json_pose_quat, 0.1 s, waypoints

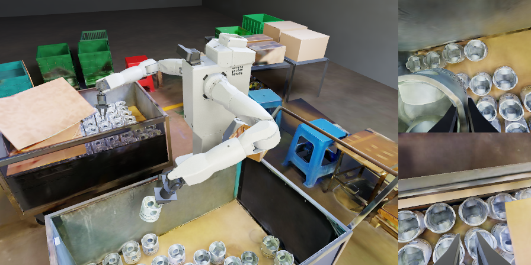R 647 -279 516, 15 51 -84, 99 -8 13, 16. L 489 519 444, 29 -32 -90, -95 4 -32, 11. Base. Camera 648 1366 1428, -33 -76 -56, -92 39 0
{"right": {"position": [0.647, -0.279, 0.516], "rotation": [0.137, -0.693, -0.665, -0.243], "gripper": 0.016}, "left": {"position": [0.489, 0.519, 0.444], "rotation": [0.003, 0.656, -0.722, 0.222], "gripper": 0.011}, "base": [0.000, 0.000, 0.000]}

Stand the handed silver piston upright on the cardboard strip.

{"right": {"position": [0.670, -0.247, 0.530], "rotation": [0.126, -0.696, -0.670, -0.223], "gripper": 0.017}, "left": {"position": [0.524, 0.501, 0.484], "gripper": 0.000}}
